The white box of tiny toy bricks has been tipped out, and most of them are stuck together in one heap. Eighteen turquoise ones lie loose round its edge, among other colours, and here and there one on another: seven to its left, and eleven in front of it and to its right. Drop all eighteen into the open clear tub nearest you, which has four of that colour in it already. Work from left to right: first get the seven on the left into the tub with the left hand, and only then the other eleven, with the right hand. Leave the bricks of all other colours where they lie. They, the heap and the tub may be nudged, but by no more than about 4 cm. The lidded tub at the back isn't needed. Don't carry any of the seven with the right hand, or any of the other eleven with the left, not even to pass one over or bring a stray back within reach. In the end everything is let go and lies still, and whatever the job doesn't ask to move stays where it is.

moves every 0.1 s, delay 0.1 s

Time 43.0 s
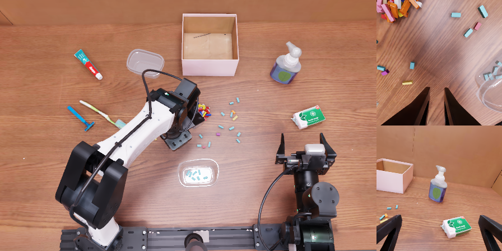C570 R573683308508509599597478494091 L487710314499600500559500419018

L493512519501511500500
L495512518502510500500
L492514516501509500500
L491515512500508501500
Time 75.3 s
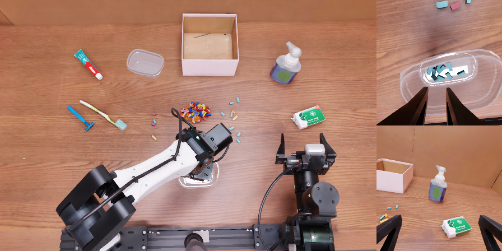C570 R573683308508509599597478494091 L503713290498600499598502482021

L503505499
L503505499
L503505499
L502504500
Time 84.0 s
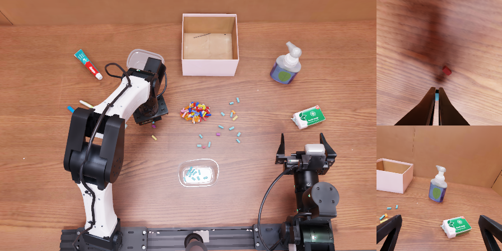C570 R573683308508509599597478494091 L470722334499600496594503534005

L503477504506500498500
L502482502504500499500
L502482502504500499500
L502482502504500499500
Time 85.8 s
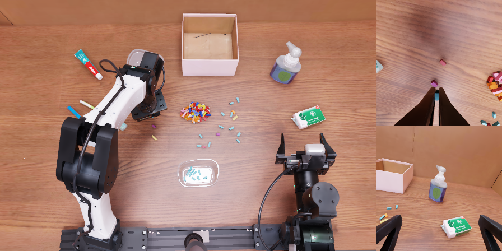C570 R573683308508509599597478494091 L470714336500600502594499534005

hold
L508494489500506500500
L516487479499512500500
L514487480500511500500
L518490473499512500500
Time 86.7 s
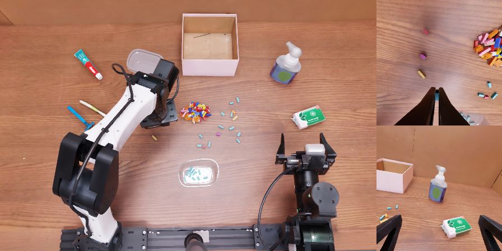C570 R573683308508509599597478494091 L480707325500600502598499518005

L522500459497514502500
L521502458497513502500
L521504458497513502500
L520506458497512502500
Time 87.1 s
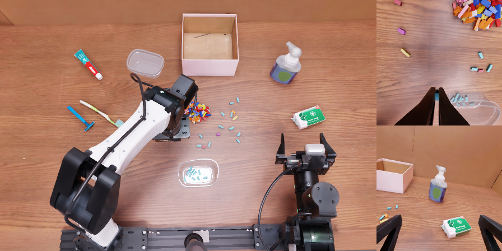C570 R573683308508509599597478494091 L489705313500600502600500503005

L520509459497512502500
L519511459497511502500
L518513462497510502500
L512511472498507502500
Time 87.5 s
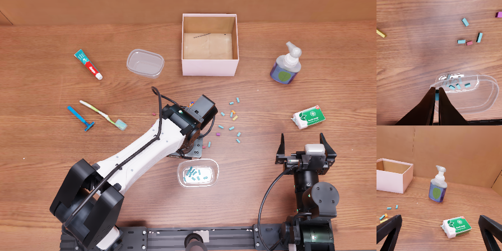C570 R573683308508509599597478494091 L497705301499600500599501488005

L508514478498506501500
L506517482498505501500
L505518481498506501500
L504517483498505501500
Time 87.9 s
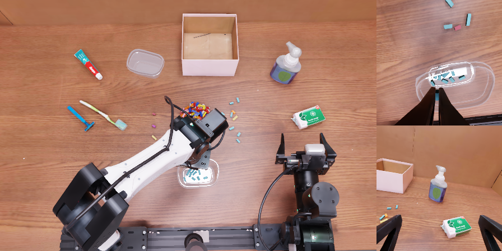C570 R573683308508509599597478494091 L501708296499600501598501481005

L501517484497504502500
L500516485497504502500
L500516486497504502500
L500517485497504502500
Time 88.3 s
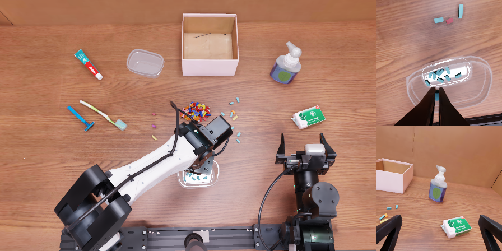C570 R573683308508509599597478494091 L503710294500600501597500477005

L500518486497503502500
L498517486497503503500
L497516488496502503514
L496515489496502503514
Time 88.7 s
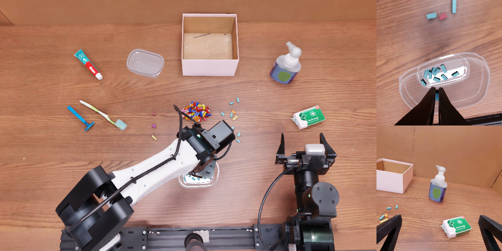C570 R573683308508509599597478494091 L505711292500600502597500475008

L495514491497501503508
L495514491497501503500
L495515490496501503500
L495514490496501503500
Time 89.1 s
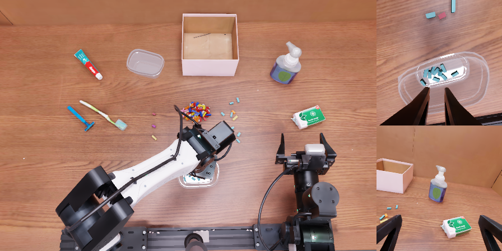C570 R573683308508509599597478494091 L505711292500600501597500475019

L496512492497501503500
L498508495
L499504498
hold
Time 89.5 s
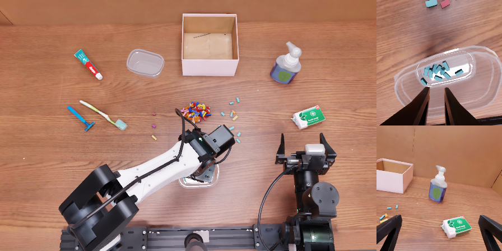C570 R573683308508509599597478494091 L504714290497600499596502474019

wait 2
R493500501495495496495 L495492500500497500500
R486501501489490492495 L491482501500494500500
R477499502487487489494 L481473504500492499500
R471493503489485488494 L475465508502492497500
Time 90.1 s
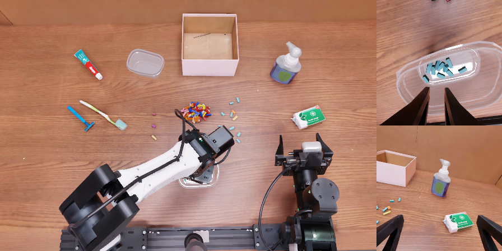C570 R571685308504518598597475500086 L502714288495600497597504475019

R475493502492487489494 L478466512504493496500
R480496502492490490494 L474470511504494496500
R481496502493491490494 L468475510503495498500
R479496503492491490494 L461475510502495498500
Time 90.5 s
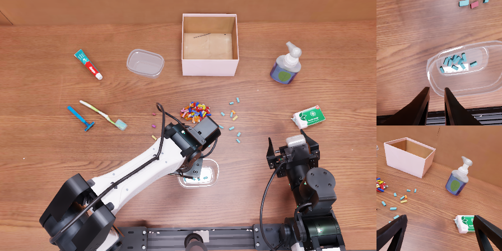C570 R562686308491530595592467520077 L494706291497600497599503485019

R481496503492492489494 L458478509502496498500
R482496504492492489494 L457481508502497499500
R482496504492492490494 L456483507502498499500
R481497504492492490494 L456485507502498499500
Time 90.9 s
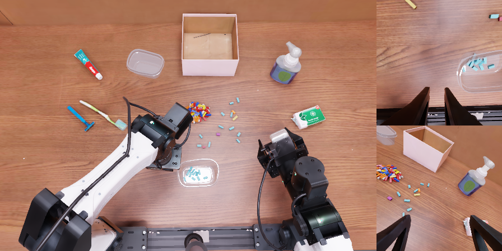C570 R555687309483543589586462535068 L480700294498600497600502494019

R480497504493491490494 L455486507502498499500
R481497504493491490494 L456486506502499499500
R481498505493491490494 L456488506502499500500
R480498505493491490494 L456489505502500500500
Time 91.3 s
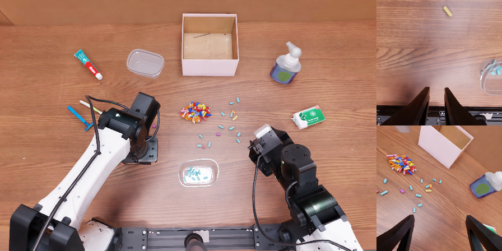C570 R548688309478555581577459549060 L466697297499600497600501501019

R479499505492491490494 L455490505502500500500
R479499505492491490494 L454490505502500500500
R479499505493491491494 L455490505502500500500
R479499505493490491494 L456490506502500500500
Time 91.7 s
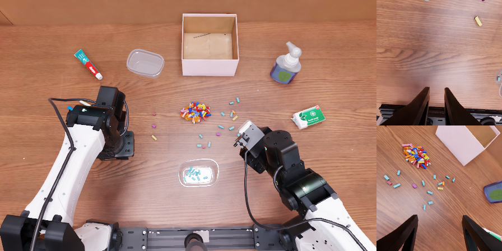C570 R541691310476568569566459563051 L451697299500600496600501508019

R475501505491488490494 L471490506503502501500
R471504506489486489494 L485490506503503501500
R467507505488484488494 L494490506503504501500
R466508505488483488494 L495490506503502501500
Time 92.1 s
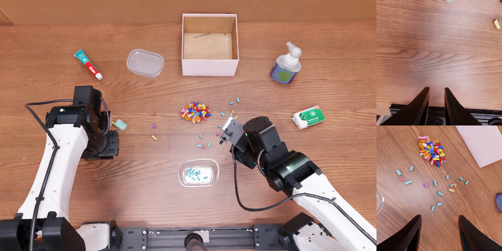C570 R534694311478580556553462576042 L443697299500600496600500509019

R466510504487483489494 L495490506503501501500
R466511504487483490494 L495490506503501501500
R466514504486482490494 L495492504
R466516503486482490494 L496495502
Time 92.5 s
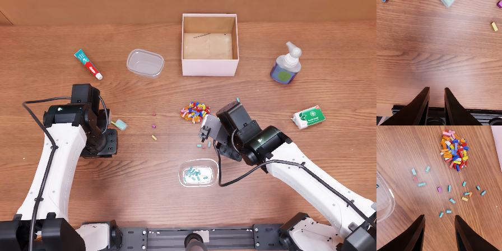C570 R525698312483591538535470589033 L443695300500600498600500507019

R468519503485482490494 L498497501
R470521502485481490494 L499498500
R473523502486482491494
R477522500487483492494
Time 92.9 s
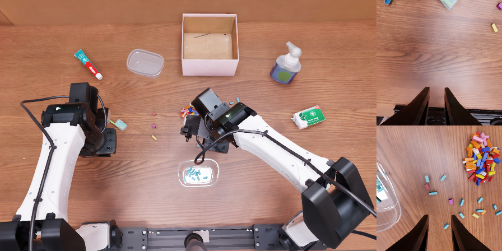C570 R517705314491598518516484597024 L442694301500600498600501507019

R482518499489486494494
R485515499493490497500
R486512498497494500500
R487511497498496501500
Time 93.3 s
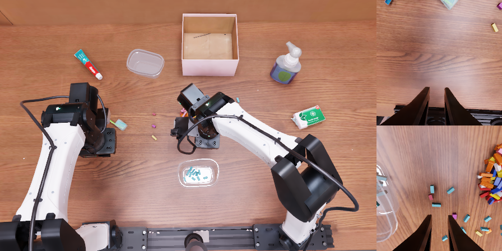C570 R512711314497600507505493600018 L442694301499600498600501507019

R488510497498497501500
R489511498498498501500
R489511498
R489510498
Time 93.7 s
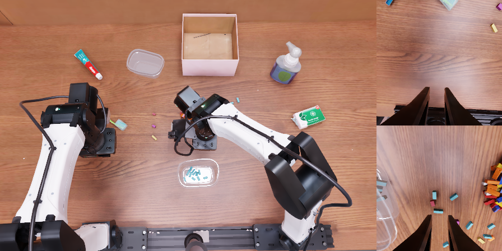C570 R511713314497600506503494600018 L442694301499600499600501507019

R490510497
R492508497
R494506497
R495505497
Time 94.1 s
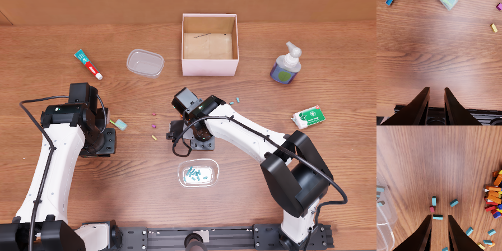C570 R509715314497600507502493600018 L442694301499600499600501507019

R495505497
R495504498
R497501499
R498499500
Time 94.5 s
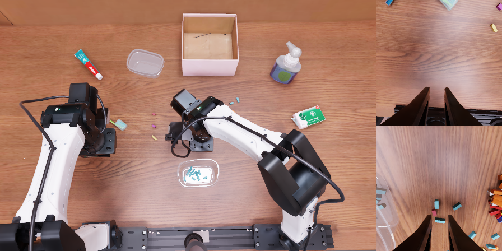C570 R509716313497600505501495600018 L442694301499600499600501507019

R498498501
R498498501
R499499501
hold
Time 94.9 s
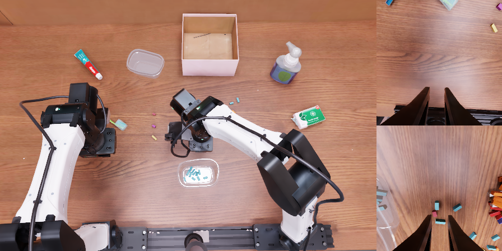C570 R508716313496600505502495600018 L442694301499600499600501507019

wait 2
R500505500499501499500
R499511500
R499516499498502498500
R500518497497502498500
R501512497497502498500
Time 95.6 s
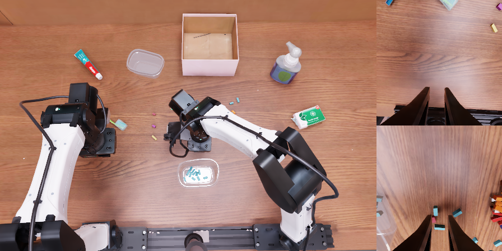C570 R507719314497600504503496600018 L442694301499600499600501507019

R502511497497502498500
R503509497498502498500
R503509496498502498500
R503509496498501497500
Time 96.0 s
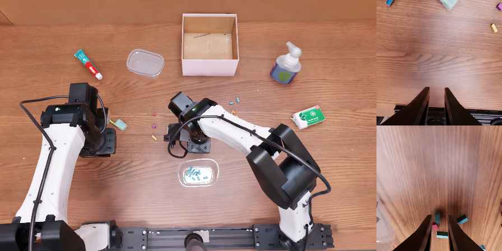C570 R507722313498600502505498600018 L442694301499600499600501507019

R504511496497500497500
R505511496497500497500
R504508497498500498500
R504506498
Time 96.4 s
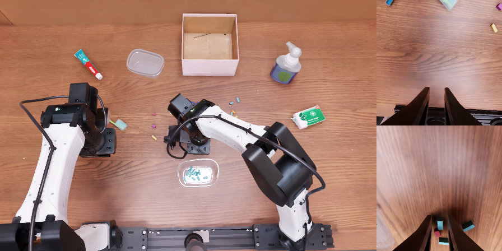C570 R508725312500600500505500600018 L442694301499600499600501507019

R504505498
R504505497
R504505498
R504505498
R504505498
R504505498
R504505498
R504505497
R504505497
R504505497
R504505497
R504505497
R504505497
R502503499
R500500500500500500500
R500500500500500500495
R500500500500500500495
R501500499500500500494
R501500499499500500495
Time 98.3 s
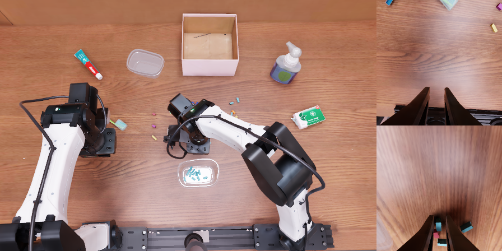C570 R507725313500600501505499600012 L442694301499600499600501507019

R502500498499500499495
R502500498
R502500498
hold
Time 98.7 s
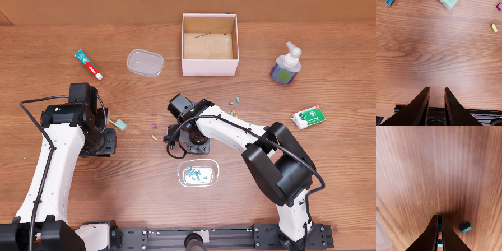C570 R507725313500600501505499600004 L442694301499600499600501507019

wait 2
R499494501501500501500
R498488502502500502500
R498480503503500503500
R497473503504500504500
R497463503506500506500
R497454503508500507500
R497460504507500507500
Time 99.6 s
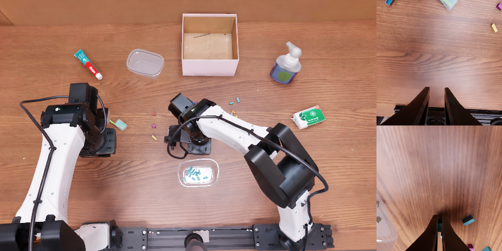C570 R508722312500600501505499600004 L442694301499600499600501507019

R497473504505500505500
R498484503503500503500
R497486503503500503500
R497487504504500504500
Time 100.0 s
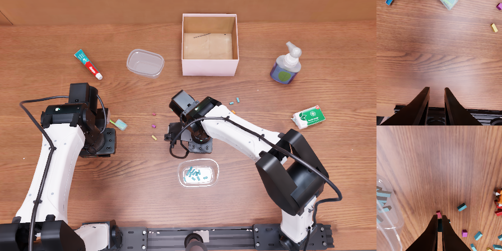C570 R508717312498600503505497600004 L442694301499600499600501507019

R497486504504500504500
R498487503503500503500
R498490502502500502500
R499496501
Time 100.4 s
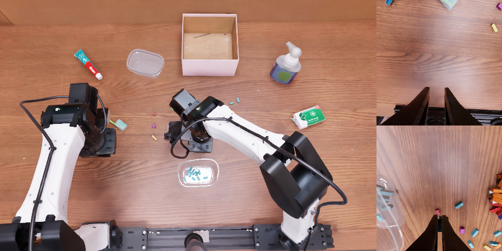C570 R508714312496600505505495600004 L442694301499600499600501507019

R499498501
R499499501
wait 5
R499499501
hold
hold
R501488490499508500500
R502476479497516499500
R502475468498520499500
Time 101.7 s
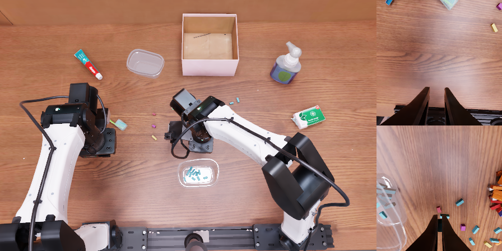C570 R509712311497600504509497600004 L442694301499600499600501507019

R499482464499521500500
R502493462498520498500
R508503468496516496500
R508514476496515496500
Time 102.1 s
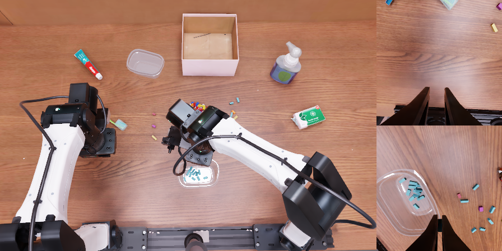C570 R507704300496600504525497597004 L442694301499600499600501507019

R508519481497513496500
R507521481497511496500
R504519485498509497500
R504516487499508497500
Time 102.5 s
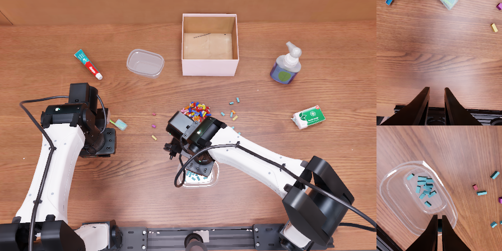C570 R509708294499600501536499593004 L442694301499600499600501507019

R504514489499507498500
R504513490499506498500
R504512491499506498500
R504512490499505498500
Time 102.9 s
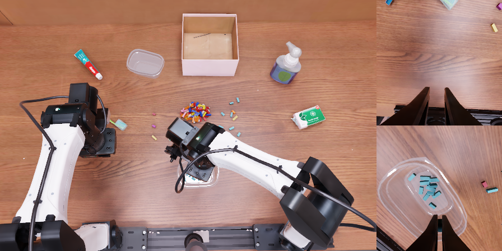C570 R509710292500600501542499591004 L442694301499600499600501507019

R504512490499504498500
R503510492499503498512
R503508494499502498512
R503506495500501498506
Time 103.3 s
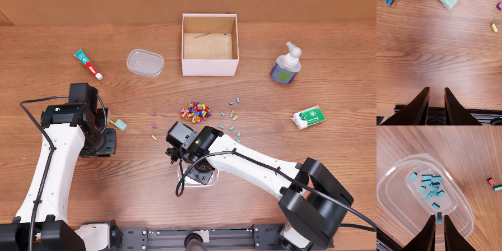C570 R509712290501600500545500589012 L442694301499600499600501507019

R503507496
R503507496
R503507496
R503505497
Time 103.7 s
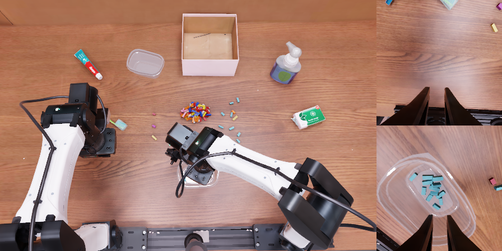C570 R509712290501600500545500589015 L442694301499600499600501507019

R502503499
R502502500
R501502500
hold
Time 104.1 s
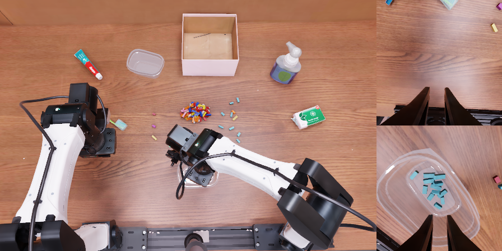C570 R510713289502600500546500589015 L442694301499600499600501507019

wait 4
R501492503500506500500
R500483506499511500500
R498474519500515501500
R492468533502518503500
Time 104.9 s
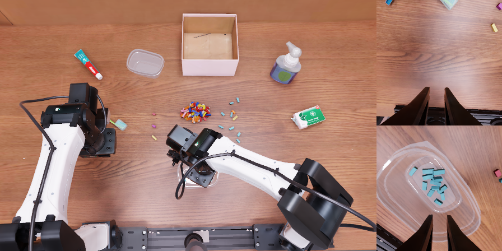C570 R511711289504600498550499587015 L442694301499600499600501507019

R492479544502518503500
R494495546500517501500
R498506538498513499500
R499512535498512499500
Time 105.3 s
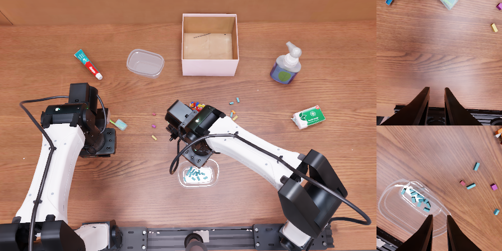C570 R508705302501600501564499577015 L442694301499600499600501507019

R498514534499512500500
R498515533499512500500
R499511524499509500500
R497510520501507501500
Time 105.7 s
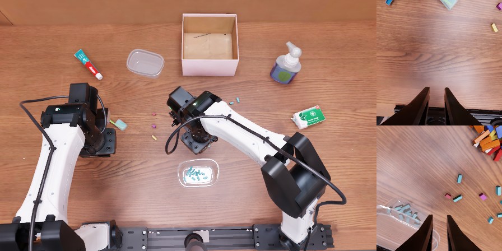C570 R508710310503600499572499569015 L442694301499600499600501507019

R496510519502506502500
R497512519502507502500
R500512517501507502500
R501510515501506501500
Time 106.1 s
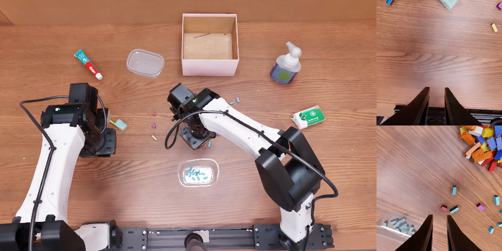C570 R507713314501600501576499565015 L442694301499600499600501507019

R501510512500505501500
R502511511499504500500
R502512510499504500500
R502511511500505500500
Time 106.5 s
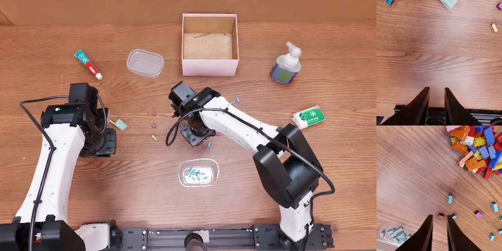C570 R507715317500600502578499562015 L442694301499600499600501507019

R501508509500504500500
R502507507499503500500
R503506506
R502505506
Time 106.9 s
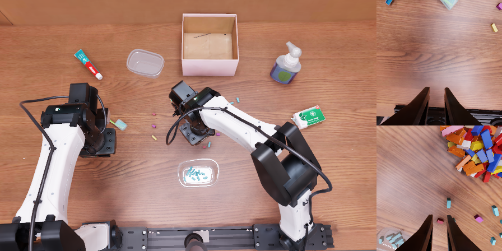C570 R506717318499600503580499561015 L442694301499600499600501507019

R502505505
R502505505
R501503505
R499500504
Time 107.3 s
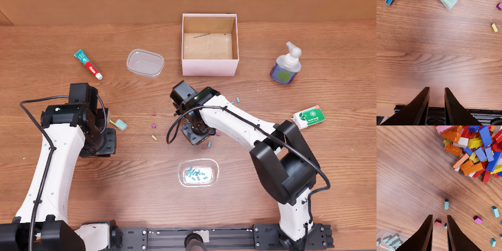C570 R507718319500600502580499560015 L442694301499600499600501507019

R497498503
R498498502
hold
hold
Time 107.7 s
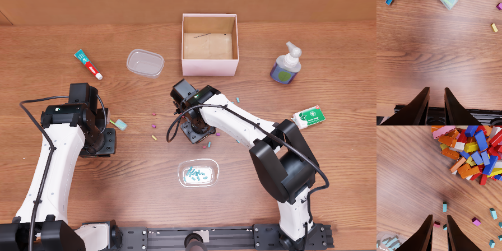C570 R507718320500600502581499559015 L442694301499600499600501507019

hold
R502506502499501499500
R504512504498502499500
R505516502498502498500
R504516498497501497500
